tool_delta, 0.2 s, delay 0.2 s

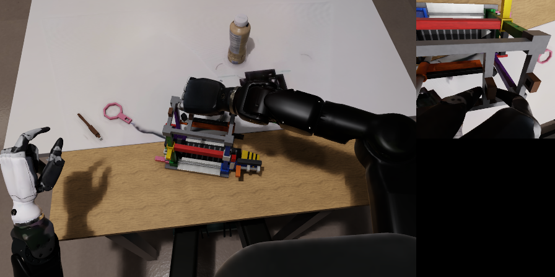R -38 672 408, -20 94 29, -96 -24 12, 8, tips -1 99 169, -1 132 177, -14 100 120, -32 100 120, -50 102 118. L -301 549 280, 54 -1 84, -53 -78 32, 23, tips -1 101 164, -4 142 174, 7 102 116, 26 106 115, 44 111 111. Camera 872, 0 90 45, 100 0 0

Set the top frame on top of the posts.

R502500505500500499492t500500500r500500500 L500500500500500500505t500500500i500500500
